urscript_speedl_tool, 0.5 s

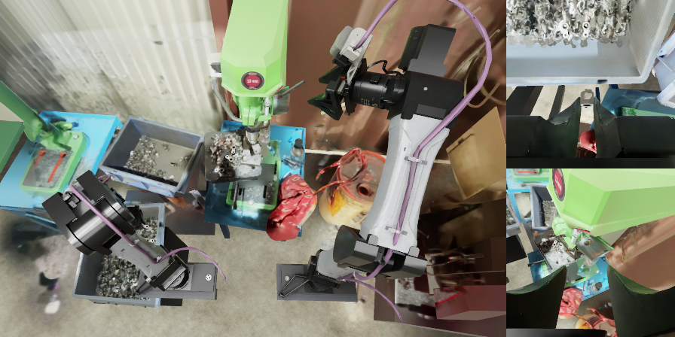R 136 409 410, -78 30 55, 47 -30 83, 52. L -390 890 257, -17 99 0, -9 -1 100, 15. Camera 831, 0 88 48, 100 0 0

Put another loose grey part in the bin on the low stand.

speedl(in_tool([0.000, 0.000, 0.000, 0.00, 0.00, 0.00]), a=5) # right
rq_move(103) # right
speedl(in_tool([0.062, -0.087, 0.090, 0.01, 0.12, -0.07]), a=5) # left
rq_move(231) # left
